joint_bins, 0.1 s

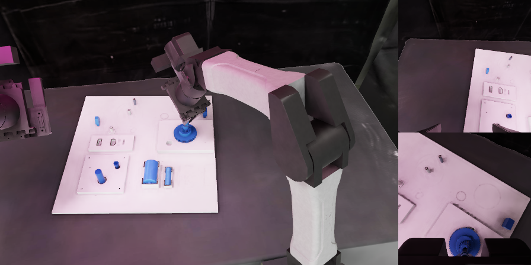R joints 22 111 90 -38 0 0, 416 -81 87, 47 19 -86, 38 -93 0, 10. L joints -1 72 72 -42 -1 0, 336 244 219, 74 0 -67, -1 -100 -1, 74. Camera -124 0 706, 62 -13 -77, -20 -98 1

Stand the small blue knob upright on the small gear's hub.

128 128 127 129 128 128 0 128 128 128 128 128 128 254
